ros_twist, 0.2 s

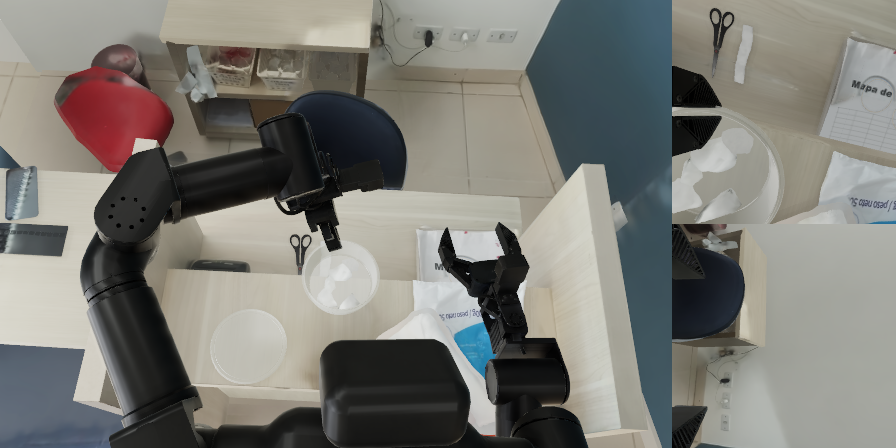R 480 -214 403, 96 17 -24, 17 -99 -3, 103. L 432 59 372, -13 -23 -96, -95 -23 19, 7. Camera -2 58 1432, 41 0 -91, 5 -100 2

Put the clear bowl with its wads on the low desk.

right_twist: {linear: {x: 0.000, y: 0.000, z: 0.000}, angular: {x: 0.00, y: 0.00, z: 0.00}}
right_gripper: {position: 0.103}
left_twist: {linear: {x: 0.209, y: -0.009, z: 0.000}, angular: {x: -0.02, y: -0.02, z: 0.91}}
left_gripper: {position: 0.000}
